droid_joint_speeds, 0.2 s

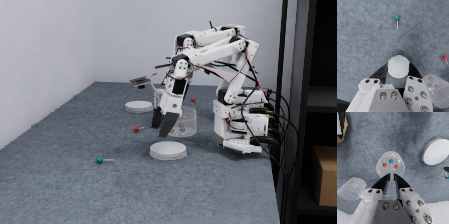R joints -45 -3 12 77 37, 153 19 84, 8 3 -100, 29 96 5, 13. L joints -31 -24 42 59 -86, 165 186 65, 23 8 -97, 46 -88 3, 51. Camera -4 1124 389, 15 -95 -28, -99 -16 0

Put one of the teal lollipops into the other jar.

[0.07, 0.08, 0.52, -0.58, -0.03, 0.88, -0.03, -0.03, 0.02, -0.03, -0.02, 0.56]
